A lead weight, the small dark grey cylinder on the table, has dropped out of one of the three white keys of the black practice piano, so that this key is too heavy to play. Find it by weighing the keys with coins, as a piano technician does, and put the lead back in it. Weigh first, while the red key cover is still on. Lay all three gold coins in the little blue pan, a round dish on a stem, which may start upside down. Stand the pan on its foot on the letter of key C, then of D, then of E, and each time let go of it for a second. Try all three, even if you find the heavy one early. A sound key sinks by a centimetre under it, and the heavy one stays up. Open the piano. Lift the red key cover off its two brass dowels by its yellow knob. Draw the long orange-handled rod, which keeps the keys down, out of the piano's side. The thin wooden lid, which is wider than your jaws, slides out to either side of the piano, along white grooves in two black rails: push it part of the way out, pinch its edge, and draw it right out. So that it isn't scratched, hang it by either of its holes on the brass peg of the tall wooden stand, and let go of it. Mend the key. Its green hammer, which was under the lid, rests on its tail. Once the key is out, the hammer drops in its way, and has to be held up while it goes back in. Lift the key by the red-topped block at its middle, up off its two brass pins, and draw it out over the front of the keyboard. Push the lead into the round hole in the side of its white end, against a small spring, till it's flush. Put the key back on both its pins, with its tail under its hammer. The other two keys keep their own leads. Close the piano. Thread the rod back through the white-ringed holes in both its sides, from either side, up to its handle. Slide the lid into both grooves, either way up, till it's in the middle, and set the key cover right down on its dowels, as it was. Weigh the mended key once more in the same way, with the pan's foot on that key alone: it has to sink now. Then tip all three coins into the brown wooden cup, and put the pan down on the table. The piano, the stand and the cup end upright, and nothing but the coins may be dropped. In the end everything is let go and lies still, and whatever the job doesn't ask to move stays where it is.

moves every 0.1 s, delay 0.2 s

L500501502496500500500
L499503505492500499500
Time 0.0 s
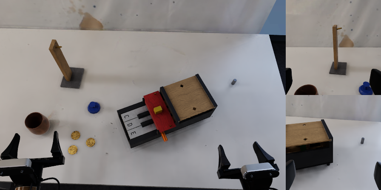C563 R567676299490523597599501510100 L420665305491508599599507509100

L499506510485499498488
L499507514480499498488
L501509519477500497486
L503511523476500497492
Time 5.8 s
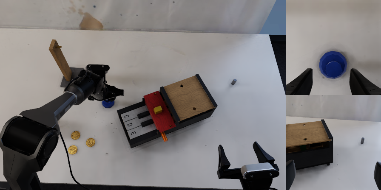C563 R567676299490523597599501510100 L459708357503596528600498496048

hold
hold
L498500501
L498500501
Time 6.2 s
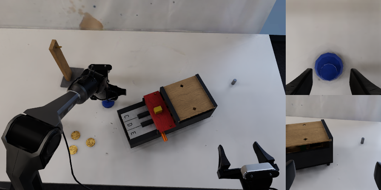C563 R567676299490523597599501510100 L461709357503596527600498497048

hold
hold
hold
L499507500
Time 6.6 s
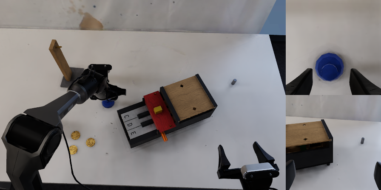C563 R567676299490523597599501510100 L461709357502596527600499497048

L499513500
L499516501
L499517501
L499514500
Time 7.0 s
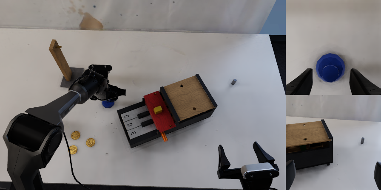C563 R567676299490523597599501510100 L460710357501596527600500497048

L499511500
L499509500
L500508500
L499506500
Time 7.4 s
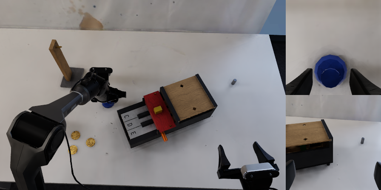C563 R567676299490523597599501510100 L460714358501596527600500497048

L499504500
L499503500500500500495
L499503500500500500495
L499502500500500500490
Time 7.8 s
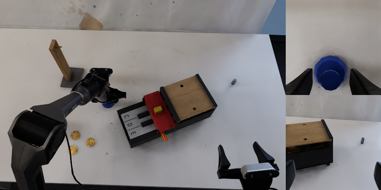C563 R567676299490523597599501510100 L460715358501596527600500497046

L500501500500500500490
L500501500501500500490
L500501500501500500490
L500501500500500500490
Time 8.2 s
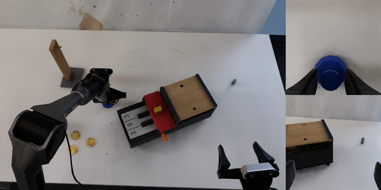C563 R567676299490523597599501510100 L460716358501596527600500497033

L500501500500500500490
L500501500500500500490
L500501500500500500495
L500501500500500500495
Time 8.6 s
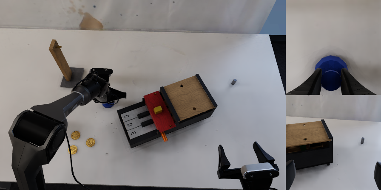C563 R567676299490523597599501510100 L460716358501596527600500497024

L500491500500500500495
L499481499500500500505
L499475499
L500470500
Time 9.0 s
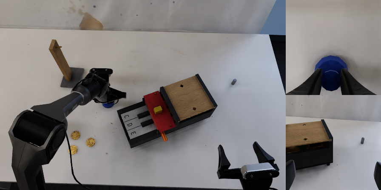C563 R567676299490523597599501510100 L460715357500597526600501497024

L501476501
L501484501
L501491500
L501493500
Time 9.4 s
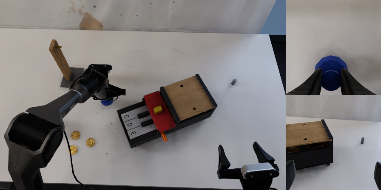C563 R567676299490523597599501510100 L460709357499597526600502497024

L501493501
L501493501
L501493501
L501493501
L501493501
L501494500
L501496500
L500498500
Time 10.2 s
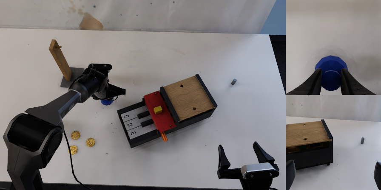C563 R567676299490523597599501510100 L460708357500596526600501497024

hold
hold
R499499500499500502500 L505490494499497494500
R498498500498500503500 L511480487498494488500
R493494500493499509500 L516472481497492483500
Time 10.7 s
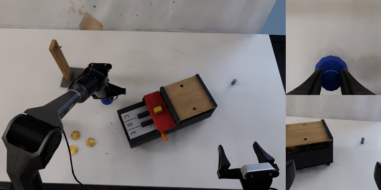C563 R567676299490523597599501510100 L460707357501596527600500497024

R489489500489499515500 L517470476496490480500
R485486501486498520495 L517471474494490479500
R482485502484498521495 L518472473494490479500
R480486502483498521494 L519471473494490479500
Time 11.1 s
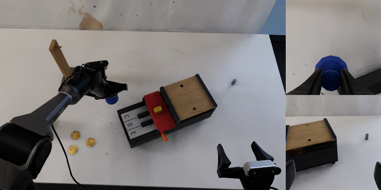C563 R565674299487528595599511510099 L466697353516595526598481506024

R479485502484498521500 L519471473494490479500
R477486503484498521500 L519471474493490479500
R476485503483497521500 L518471474493490478500
R475484504483497521495 L518471475493490478500
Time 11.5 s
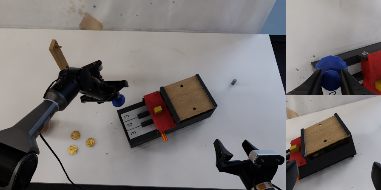C563 R559670300477539589593536508093 L472686345536590524590460518024

R474484504483496521495 L519471475493490478500
R473484505484496521494 L519471476493490478500
R472482505484495521500 L518470476493490478500
R470481505484495520500 L517470476493490478500
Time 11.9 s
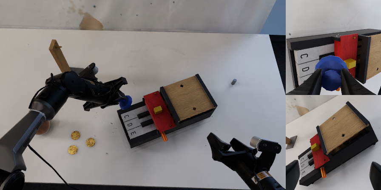C563 R551665301466547581582558501088 L479675337554581523575441530024

R469480505484495520500 L517469477492490478500
R469481505484496520495 L517469477492490477500
R468481504483495520495 L517469478492490477500
R467480504483495520495 L517469478492491477500
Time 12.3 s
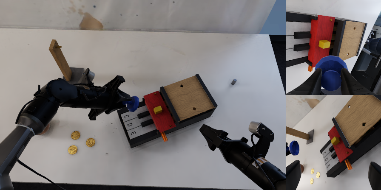C563 R543659303452551571566574492084 L484663330570567526555427541024

R467478504483495520500 L516468479492491477500
R467478504482495520495 L516468480492491477500
R467477503482495520500 L514468481493491477500
R467477503482494520500 L513468482493491478500
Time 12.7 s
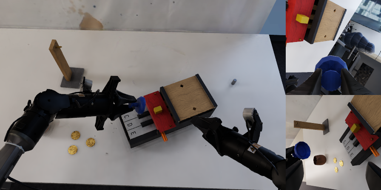C563 R533652306438550561549585481078 L489652322582550528531420551024

R467476503482494520500 L512467483492491478500
R467475504482494520500 L509472486492492480500
R468475504482494519500 L506477489493493483500
R470476503483494518500 L503488495495495489500
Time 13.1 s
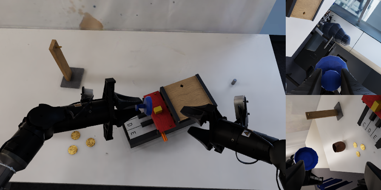C563 R524645308425545549531589466075 L494640315589531532507419558024

R474479502485494516500 L501497499496496495500
R478482501487494513500 L500503502497497498500
R484488500491496509500 L499505502498498500500
R487488499493496507500 L499505502
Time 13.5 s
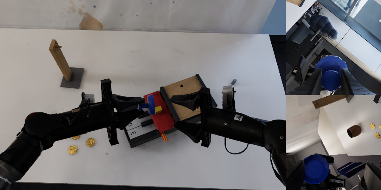C563 R515639311416537539516586451075 L495634313591521535495421562024

R488489499494496506500 L500504501
R488490500494496506500 L500504502
R489491499494496506500 L499504502
R489491499494496506500 L499505502
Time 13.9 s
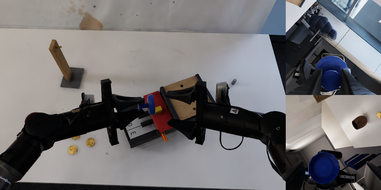C563 R512637312412534534511583445075 L495634313591521536494422562024

R490492499494496506500 L499505502
R491493499495497505500 L499504502
R492493499496497504500 L499505502
R493494498497497503500 L499505502
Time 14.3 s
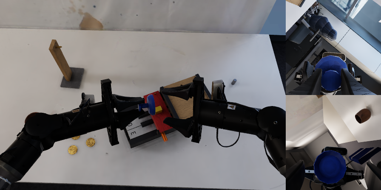C563 R510635312410531531507580441075 L495634313591521536494422562024

R495496498498497502500 L499504502
R496497497499497502500 L499504502
R496497497499497502500 L499505502
R497497498 L499505502
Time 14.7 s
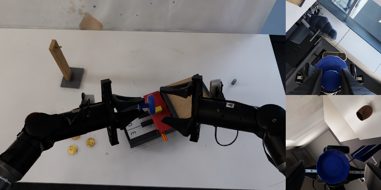C563 R509634313409530530506579439075 L495634313591521536494422562024

R497498498 L499505502
R497498498 L499504502
R497498498 L499504502
R497498499 L499504502
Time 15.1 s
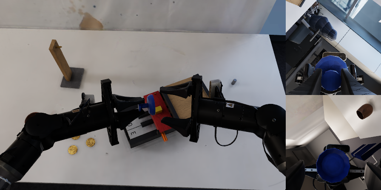C563 R508634312409529530505579439075 L495634313591521536494422562024

R497498499 L499504502
R498498499 L499504502
R498497499 L499504502
R498497499 L499504502
R498498499 L499503501
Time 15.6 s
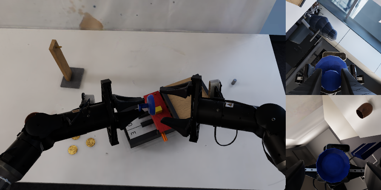C563 R508634312409529529506578438075 L495634313591521536494422562024

R498498499 L500502501
R498498499 L500502501
R498498499 L500502501
R498498499
R498498499
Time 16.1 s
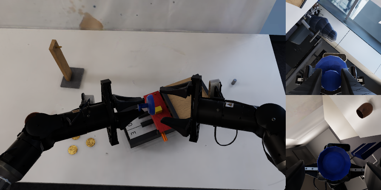C563 R508634312409529529506578438075 L495635313591522536494422562024

R499498499
hold
hold
hold
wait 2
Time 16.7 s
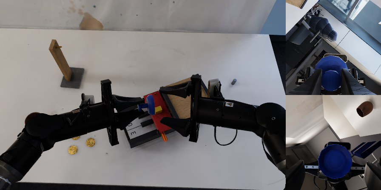C563 R508633312408529528506579438075 L495635313591522536494422562024

R497501500500498502500
R494501500500495504500
R489503501500494504500
R487504501500495504500
R489504501500497502500
R491503501
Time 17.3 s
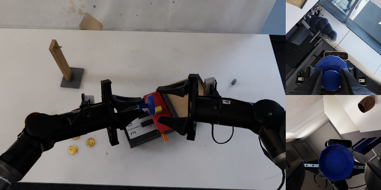C563 R506634312406525524506579439075 L495635313591522536494422562024

R492503502
R493503503
R493502504
R493502505
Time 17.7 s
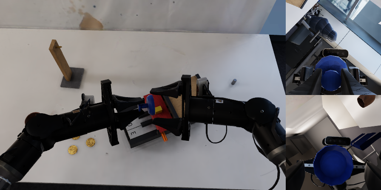C563 R502635312405524519507579439075 L495635313591522536494422562024

R494502505
R495501505
R497501505
R499500504
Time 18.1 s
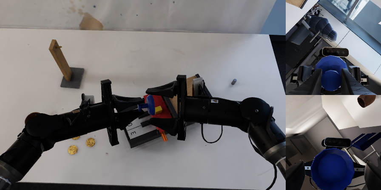C563 R500635312405524520507579439075 L495635313591522536494422562024

R500500503500502500495
R500500503500502500495
R500500503500502500490
R501501503500501500490
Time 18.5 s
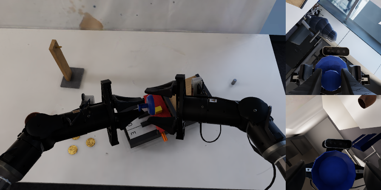C563 R499635313405524520507579439072 L495635313591522536494422562024

R501501503500501500490
R501501503500501500490
R500501502500501500490
R500500502500501500490
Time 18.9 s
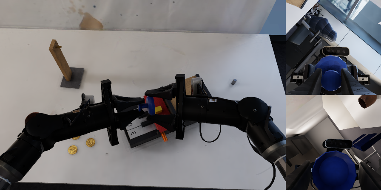C563 R499635313405524520507579439058 L495635313591522536494422562024

R501501502501501500490
R501501502500501500490
R501501502500501499495
R501501502501501499495
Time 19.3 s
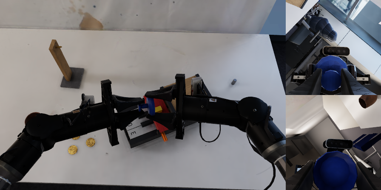C563 R499635313405523520506579439051 L495635313591522536494422562024

R501501502500501500495
R501501502500501500505
R501501502
R501501502
R501501502
hold
L500499500500500500521
L500500500500500500521
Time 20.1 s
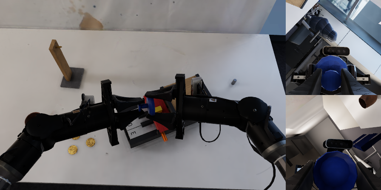C563 R499635313405523520506579439051 L495635313591522536494422562024

L500500500500500500512
hold
hold
hold
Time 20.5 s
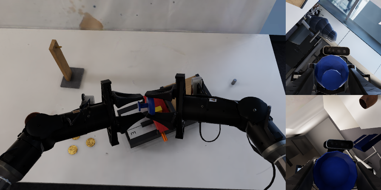C563 R499635313405523521506579439051 L495635313591522536494422563044

L492498497
L485496494
L482496492
L486498489
L489500489
L490500491
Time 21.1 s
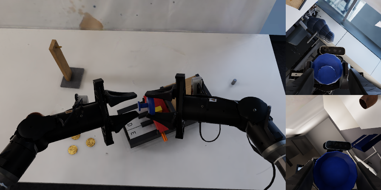C563 R499635313405523521506579439051 L491634313590521538491423563044

L491500491
L492500492
L492501492
L492501492
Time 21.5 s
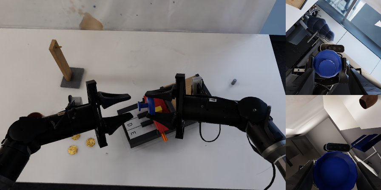C563 R499635313405523521506579439051 L488633312590521538491423563044

L494501492
L497502493
L498503495
L499503496
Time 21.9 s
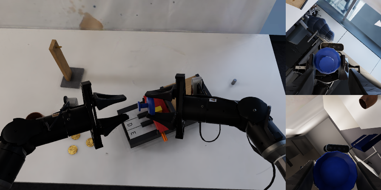C563 R499635313405523521506579439051 L485632311590520538491423563044

L499503496
L500502496
L500502495
L500502495
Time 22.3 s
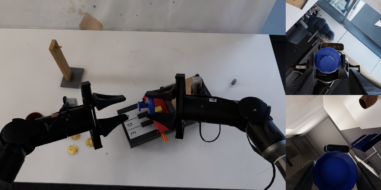C563 R499635313405523521506579439051 L485632310590521538491423563044

L500503496
L499503496
L499502496
L500502496
L500502496
L500502496
R500509498503499494500 L493516499498501507500
R499518495505498489500 L487530502496500513500
R499516495505498489500 L488529501496501513500
R499518494506497488500 L486534502494501515500
R499520493507496486500 L484539504493501516500
R499519493508496486500 L483538504493500516500
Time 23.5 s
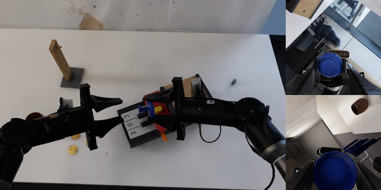C563 R499640313407532520514580441051 L482638311587530538498423564044

R499520493508496485500 L481540505492500517500
R500520493509496485500 L479543505492500518500
R500518494509496486500 L480540504492501517500
R500518495509496486500 L478540504492501517500
